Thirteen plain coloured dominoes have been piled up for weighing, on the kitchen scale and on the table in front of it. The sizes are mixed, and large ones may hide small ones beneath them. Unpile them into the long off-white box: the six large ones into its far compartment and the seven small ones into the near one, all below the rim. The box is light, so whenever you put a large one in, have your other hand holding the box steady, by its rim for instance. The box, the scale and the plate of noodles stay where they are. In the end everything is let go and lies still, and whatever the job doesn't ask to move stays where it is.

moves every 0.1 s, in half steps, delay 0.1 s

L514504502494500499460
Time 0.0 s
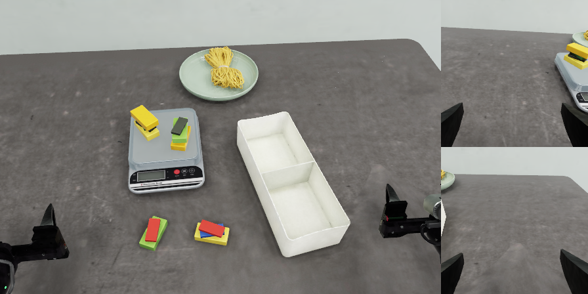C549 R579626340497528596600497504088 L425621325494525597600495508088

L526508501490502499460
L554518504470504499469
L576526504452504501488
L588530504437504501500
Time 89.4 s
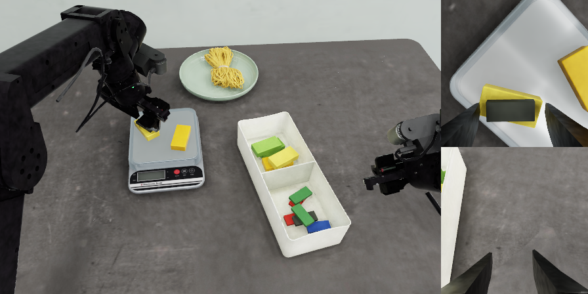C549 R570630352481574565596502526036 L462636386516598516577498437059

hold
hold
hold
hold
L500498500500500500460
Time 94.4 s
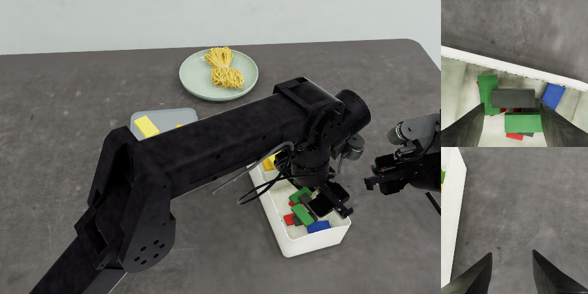C549 R570630352481574565596502526036 L538637344520597511550499413050

L417466539500476500500
L393484563502458496500
L383488578505444492500
L380484584509434491500
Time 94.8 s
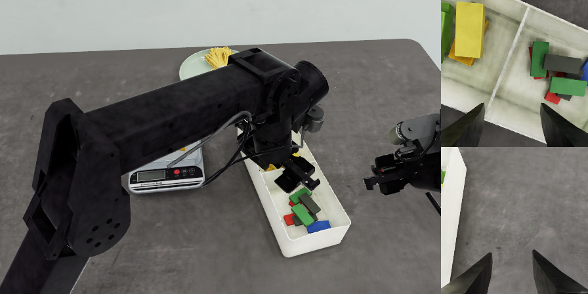C549 R570630352481574565596502526036 L518633354517597515569499428050

L380484584509430493500
L379486581511430495500
L377488577511432495500
L392488569508446497500
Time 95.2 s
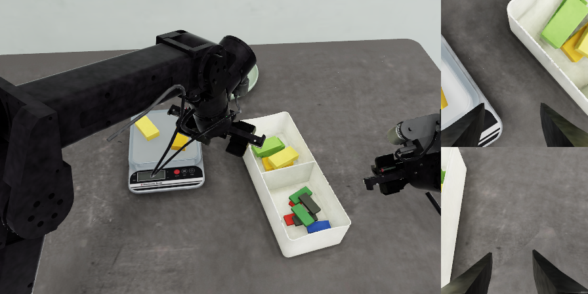C549 R570630352481574565596502526036 L493631369510596527593500464050

L409488561506458497500
L439490540504476498500
L463492526504486500500
L487494511502494500500
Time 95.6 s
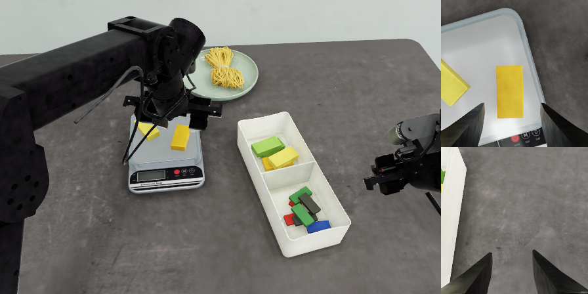C549 R570630352481574565596502526036 L480630377506595531599500483050

L496496504
hold
hold
hold
R488500497 L500510504500498500495
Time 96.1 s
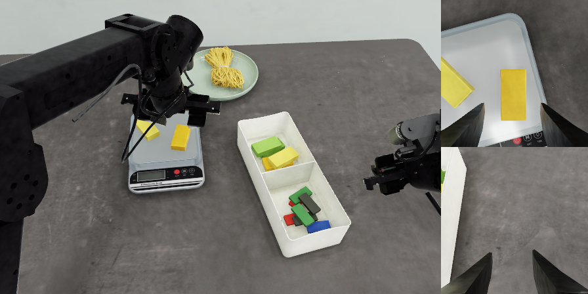C549 R570630352481574565596502526036 L479629378506595532599499484050

R476500495 L501520506500498500495
R447502488 L505536513
R423504484 L504546519
R419512483 L504540517
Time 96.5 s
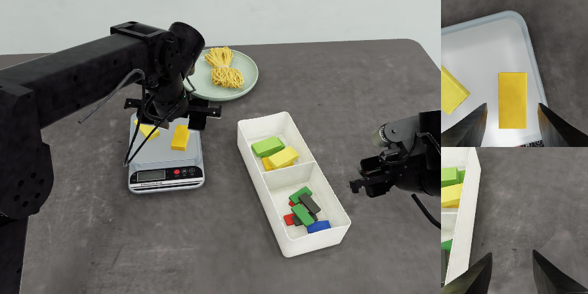C549 R559630350479574564595501530036 L480635379505595531599500485045

R425518490500506500500 L500526514
R445532504500506500500 L501512510
R464540516500506500500 L499508506
R484536520502506500500 L500506504
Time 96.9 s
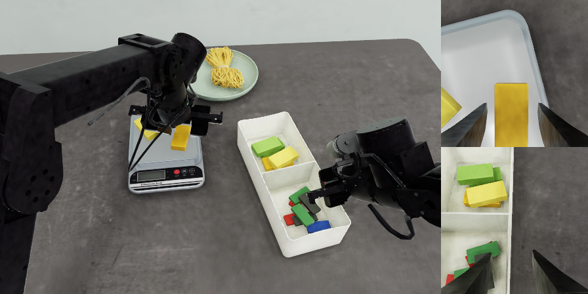C549 R547635350479575563596501530036 L480639381505595531599499485045

R494530517 L500504502
R501518512
R503512508
R506506505
